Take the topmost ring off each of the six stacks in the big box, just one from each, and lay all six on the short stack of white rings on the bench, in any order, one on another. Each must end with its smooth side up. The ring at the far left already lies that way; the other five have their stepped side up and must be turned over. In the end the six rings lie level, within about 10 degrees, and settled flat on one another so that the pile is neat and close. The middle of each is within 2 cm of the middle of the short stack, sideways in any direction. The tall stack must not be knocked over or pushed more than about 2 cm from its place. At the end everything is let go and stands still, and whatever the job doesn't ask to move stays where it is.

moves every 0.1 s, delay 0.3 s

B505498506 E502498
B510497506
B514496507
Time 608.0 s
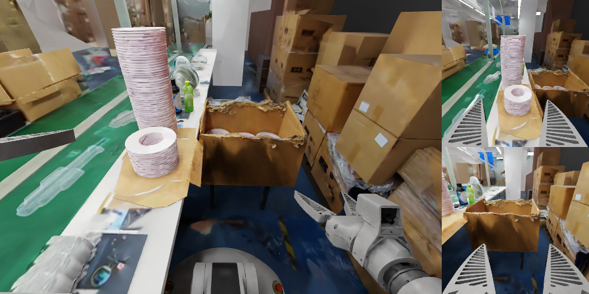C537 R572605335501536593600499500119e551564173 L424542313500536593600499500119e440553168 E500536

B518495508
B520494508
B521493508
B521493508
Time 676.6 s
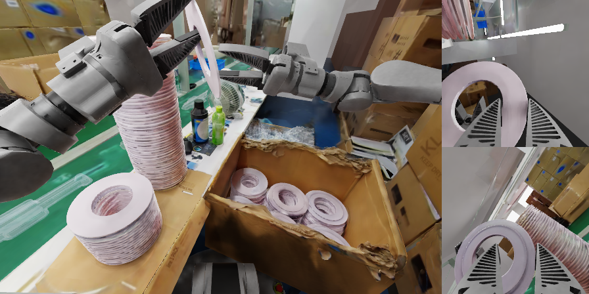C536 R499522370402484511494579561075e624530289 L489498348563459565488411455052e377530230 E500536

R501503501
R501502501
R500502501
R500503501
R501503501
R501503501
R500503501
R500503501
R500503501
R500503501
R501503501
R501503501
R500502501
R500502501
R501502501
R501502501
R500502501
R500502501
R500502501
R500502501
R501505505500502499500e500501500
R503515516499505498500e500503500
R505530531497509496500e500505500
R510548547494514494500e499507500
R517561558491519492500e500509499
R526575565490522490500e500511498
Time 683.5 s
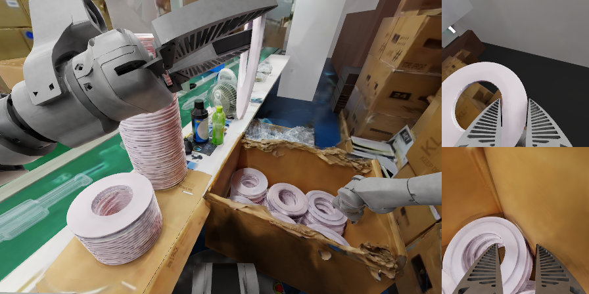C536 R645681369542585531551506414075e624549283 L512503308593470522503447415052e377527223 E500536

L480588488507505531490e503494489
L467588497505502531490e503494488
L454584504503499531490e504494487
L443576510502497530490e504494487
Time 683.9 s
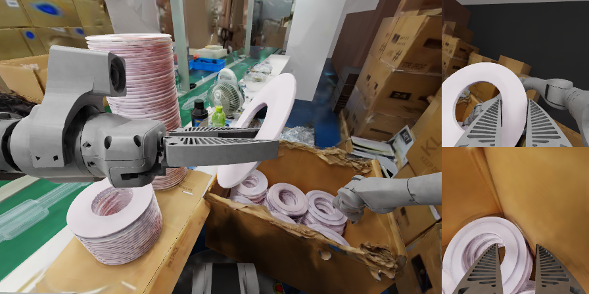C536 R645681369542585531551506414075e624549283 L512535295599509508510469406051e378525219 E500536

L435567514500494528490e504495488
L430557516499492526490e504495489
L427546517499490524490e504495490
L428535516498489522490e503495491
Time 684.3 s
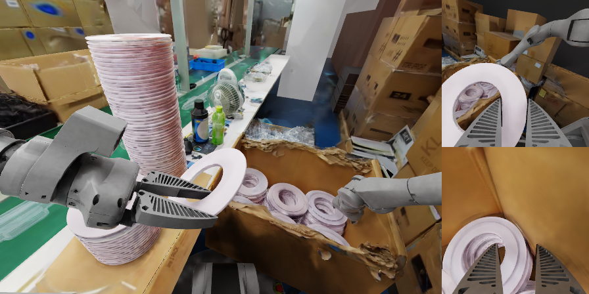C536 R645681369542585531551506414075e624549283 L493568297586551510522483404051e379522215 E500536

L432526513498489519490e503495493
L439518511498490516490e503495493
L447512508498490512490e503496494
L457507506499491509490e502497494
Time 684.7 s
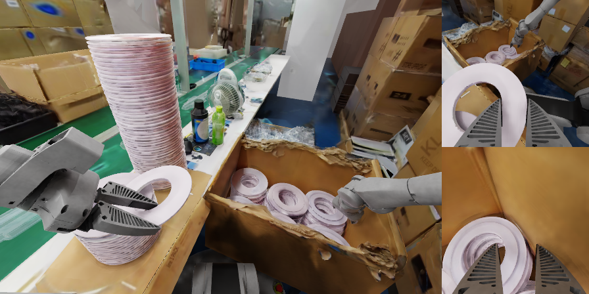C536 R645681369542585531551506414075e624549283 L464586305561576520538493408051e381520211 E500536

L468504505499493507490e502498495
L481502503499496504490e501499498
L491500501e501500499
L496500501
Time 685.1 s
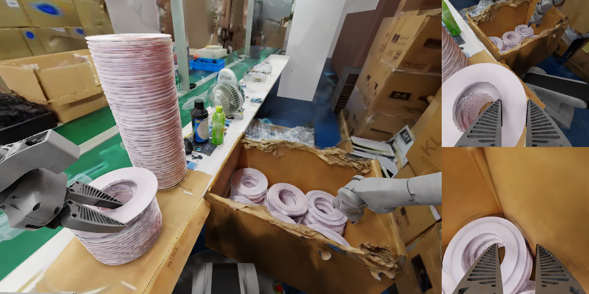C536 R645681369542585531551506414075e624549283 L444591308545586525550500413051e382519209 E500536

L497500501
L498500501
L498500501
L498500501
